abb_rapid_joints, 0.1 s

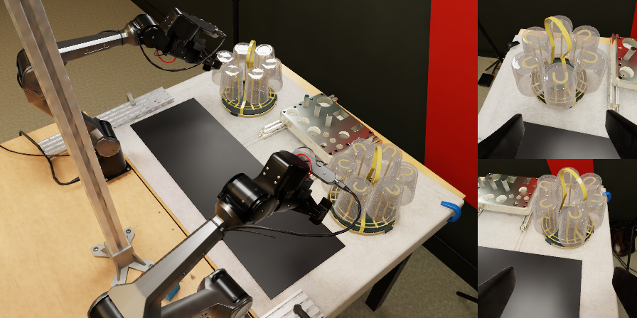R joints 5 35 -45 54 -1 -1, 231 -263 269, 77 8 -63, 11 -99 0, 96. L joints -8 62 -57 43 -14 -15, 344 272 261, 73 13 -67, 19 -98 2, 78. Camera -220 -611 969, 41 54 -74, 79 -61 0
T_ROB_R: MoveAbsJ [5.0,35.3,-44.8,53.5,-0.9,-0.8], vmax, fine, tool0;
T_ROB_R: g_MoveTo 96.1;
T_ROB_L: MoveAbsJ [-8.4,62.3,-56.6,43.4,-14.2,-15.4], vmax, fine, tool0;
T_ROB_L: g_MoveTo 78.2;

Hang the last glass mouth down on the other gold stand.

T_ROB_R: g_MoveTo 94.8;
T_ROB_L: MoveAbsJ [-8.7,44.6,-48.0,50.9,-4.7,-4.9], vmax, fine, tool0;
T_ROB_L: g_MoveTo 95.2;
